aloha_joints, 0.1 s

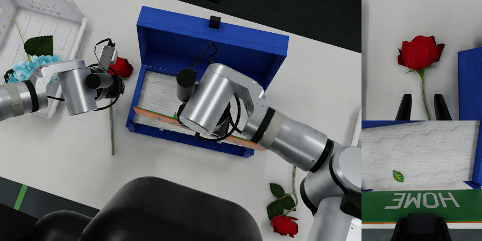R joints -85 -32 68 -92 -70 88 -11, 332 -11 223, 0 0 -100, 1 -100 0, 40. L joints -52 62 -66 -90 41 47 26, 396 292 90, 35 2 -94, 7 -100 0, 31. Camera 168 -9 1071, 19 6 -98, 30 -95 0
[-0.906, 1.087, -1.144, -1.568, 0.720, 0.813, 0.462, 0.34, -1.490, -0.565, 1.182, -1.598, -1.221, 1.528, -0.201, 0.44]

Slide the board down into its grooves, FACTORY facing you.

[-0.906, 1.087, -1.144, -1.568, 0.720, 0.813, 0.462, 0.33, -1.501, -0.491, 1.198, -1.556, -1.203, 1.528, -0.246, 0.00]
